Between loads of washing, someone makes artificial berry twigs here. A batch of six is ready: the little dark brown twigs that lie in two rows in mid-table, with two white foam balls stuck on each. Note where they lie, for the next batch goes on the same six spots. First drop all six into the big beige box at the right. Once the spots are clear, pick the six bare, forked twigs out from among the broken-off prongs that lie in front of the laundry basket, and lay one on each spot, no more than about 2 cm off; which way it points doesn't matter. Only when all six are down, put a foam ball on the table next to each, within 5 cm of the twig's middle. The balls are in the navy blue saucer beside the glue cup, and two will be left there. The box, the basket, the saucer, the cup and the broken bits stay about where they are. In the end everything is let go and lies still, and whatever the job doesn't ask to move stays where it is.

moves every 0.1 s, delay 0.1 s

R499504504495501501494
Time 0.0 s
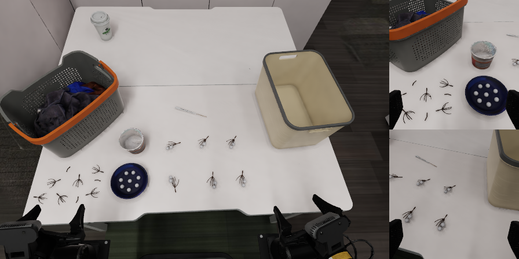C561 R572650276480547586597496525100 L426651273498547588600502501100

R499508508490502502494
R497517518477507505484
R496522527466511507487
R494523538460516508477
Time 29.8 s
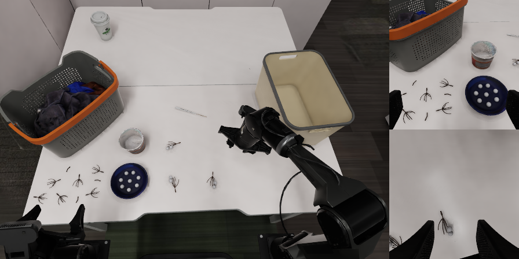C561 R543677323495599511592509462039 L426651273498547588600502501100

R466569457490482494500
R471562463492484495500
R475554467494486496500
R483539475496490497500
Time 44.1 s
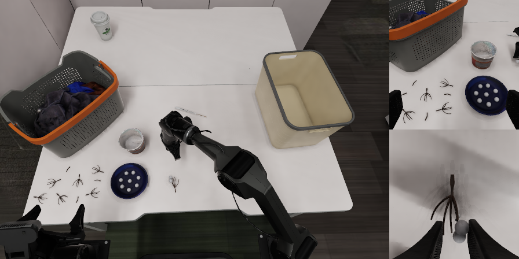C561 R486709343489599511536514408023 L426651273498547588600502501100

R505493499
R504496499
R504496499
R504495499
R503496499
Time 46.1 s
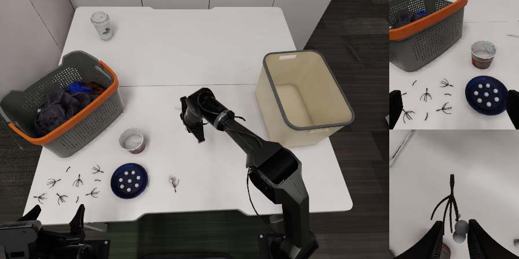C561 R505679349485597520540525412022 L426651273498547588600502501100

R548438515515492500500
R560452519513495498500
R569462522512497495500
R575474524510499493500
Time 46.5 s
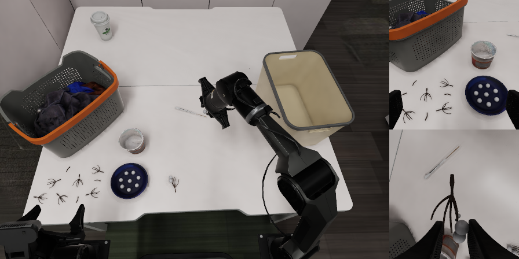C561 R522658354481592534546539420022 L426651273498547588600502501100

R577482524508500492500
R579489525506501491500
R580493525506501490500
R580496525505502490500
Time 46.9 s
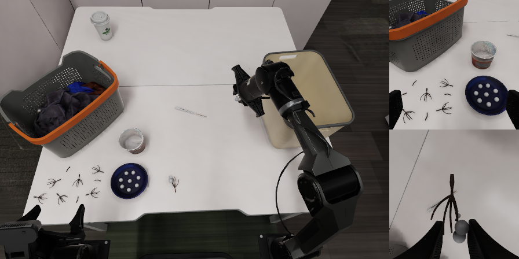C561 R548652361488591541548541422022 L426651273498547588600502501100

R580497525505502490500
R581498527505502490500
R580501529505502490500
R580506531504503490500
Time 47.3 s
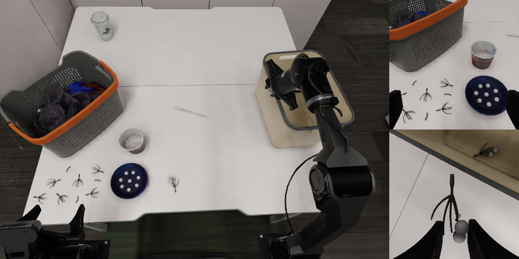C561 R575651368498590544549539422022 L426651273498547588600502501100

R579508531504504491500
R569507528504504492500
R560506524504503493500
R543504519503503495500
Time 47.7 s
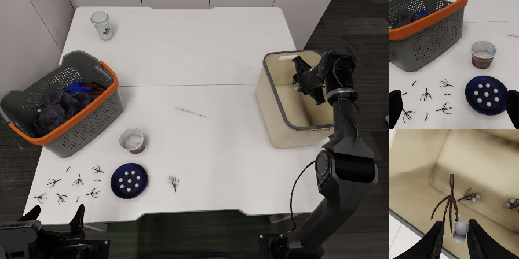C561 R600654375507589545548537420022 L426651273498547588600502501100

R532503516503503497500
R518502513503502498500
R509501509
R504500507502500498518
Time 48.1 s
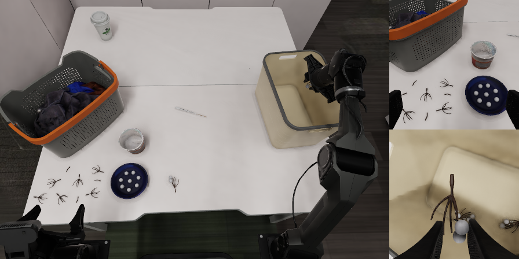C561 R610655378511588546546537419022 L426651273498547588600502501100

R502500507502499498518
R503500507502499499510
R503499507
R502500506
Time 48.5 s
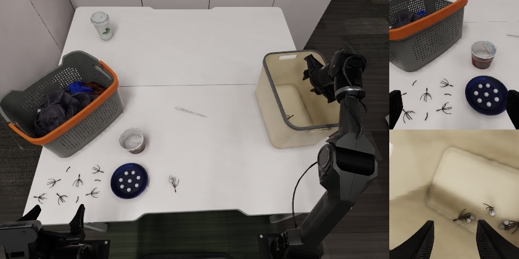C561 R610655379511588546546537419039 L426651273498547588600502501100

R501500504
R501500503
hold
hold
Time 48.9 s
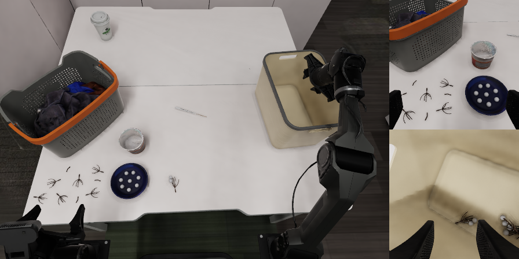C561 R610655380511587548547538420039 L426651273498547588600502501100

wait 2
R492500495499499500500
R485500491498497500500
R465499480497493500500
R447496470496489500500
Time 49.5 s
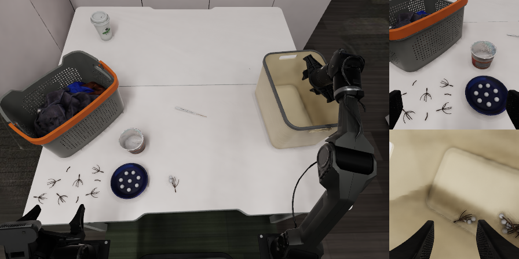C561 R609656378510588546547536420039 L426651273498547588600502501100

R432495463495485500500
R426496460494483500500
R425500457493481499500
R425504455492480499500
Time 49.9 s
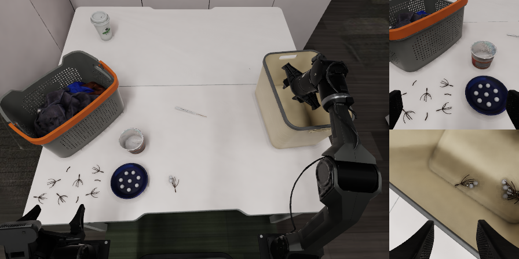C561 R587655367503591542560532427039 L426651273498547588600502501100

R426509453491478498500
R427512453491477498500
R429517453491477497500
R430521453491476497500
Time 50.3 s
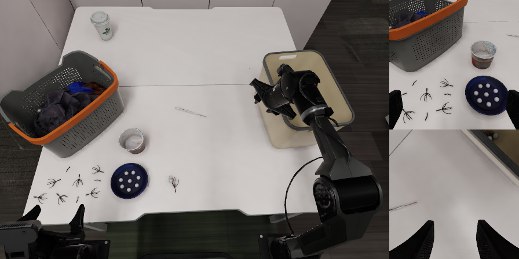C561 R562657354494594534577526442039 L426651273498547588600502501100

R432527453490476496500
R434531454490475495500
R437536456489476494500
R439543458488476493500
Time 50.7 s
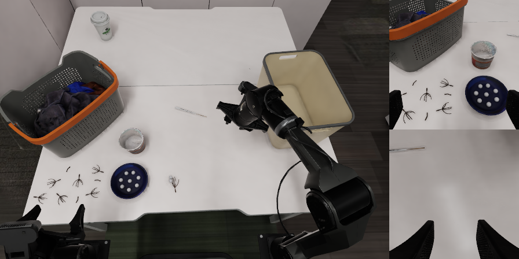C561 R539665340490597523591518463039 L426651273498547588600502501100

R442551460488478492500
R444556460489478492500
R445557461491479493500
R446557462492479493500
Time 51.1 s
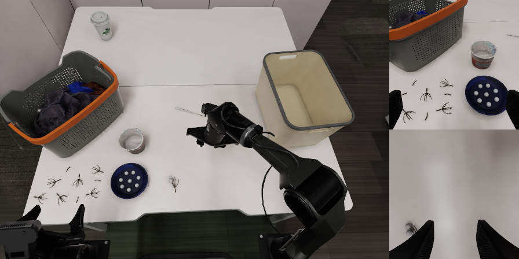C561 R519681328493599509599508487039 L426651273498547588600502501100

R446555462493480493500
R445552463494481494500
R448541468496483495500
R453532471497485497500
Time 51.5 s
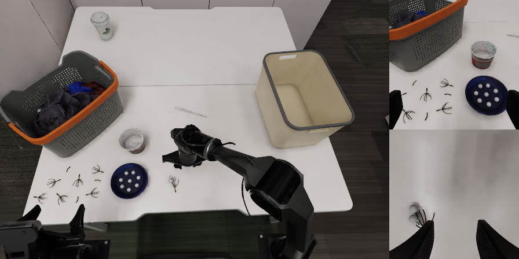C561 R501699316500600500600500510039 L426651273498547588600502501100

R466521478498489498500
R477513483499493499500
R489506489499497499500
R496503493
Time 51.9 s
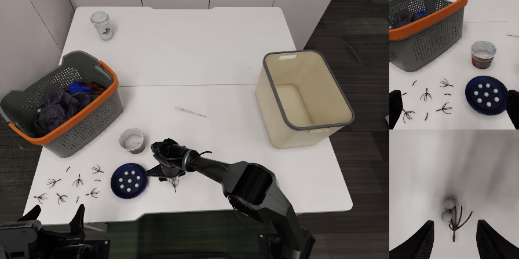C561 R490707309502600499597499522039 L426651273498547588600502501100

R499501495
R500501496
R500501496
R501501496
R501501497
R500500497
R500500497
R500500498
hold
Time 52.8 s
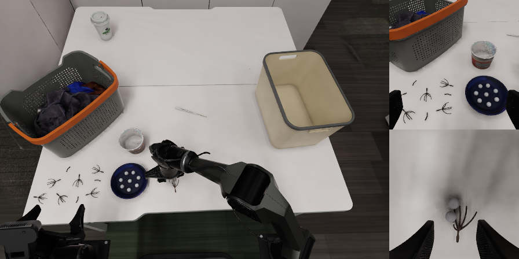C561 R489707309502600499597499523039 L426651273498547588600502501100

hold
hold
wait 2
R500508500
R499515501
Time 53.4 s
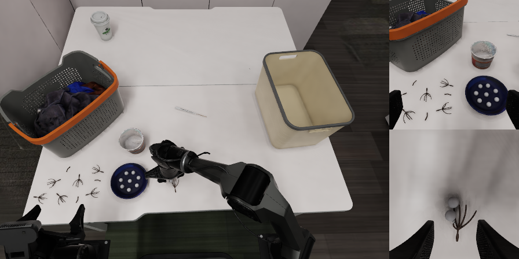C561 R489707309502600499597498523039 L426651273498547588600502501100

R499521501500501500500
R500523501
R500520501
R501516500
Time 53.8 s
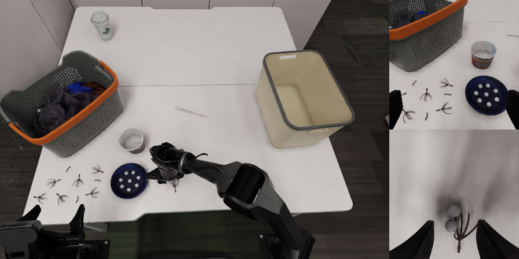C561 R489713309503600499597498522039 L426651273498547588600502501100

R501510500
R502507500
R502505500500501500495
R502504500500501500495
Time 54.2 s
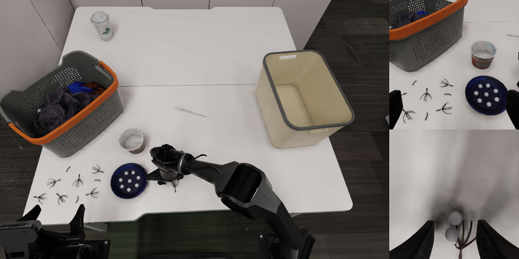C561 R489715309503600499598498522038 L426651273498547588600502501100

R502503500500500500492
R502503500500500500492
R502503500500500500492
R501502500500500500492
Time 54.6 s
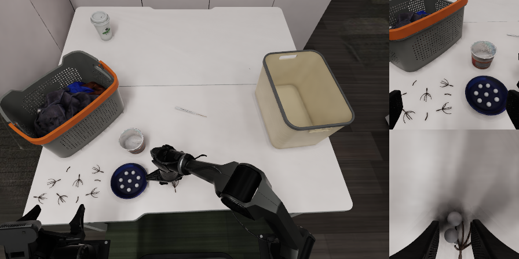C561 R489716309503600499598498521028 L426651273498547588600502501100

R501501500500500500492
R501500500500500500492
R500492500500500500495
R500484500500500500495
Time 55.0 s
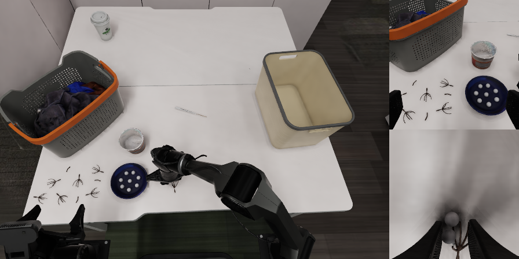C561 R489716309503600499598498521023 L426651273498547588600502501100

R503475501500500500506
R504467503
R501471503
R500480504
